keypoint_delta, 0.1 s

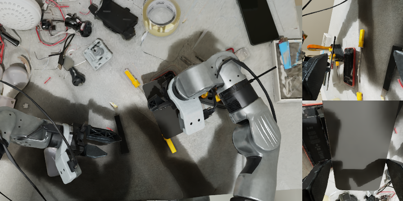R 30 726 130, -32 94 -7, -86 -32 -40, 66. L -93 715 27, 88 45 -15, -47 82 -31, 78. Camera 832, 0 98 18, 100 0 0

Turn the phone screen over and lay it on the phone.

R494509510515496503531517507 L500501498492505491501503500
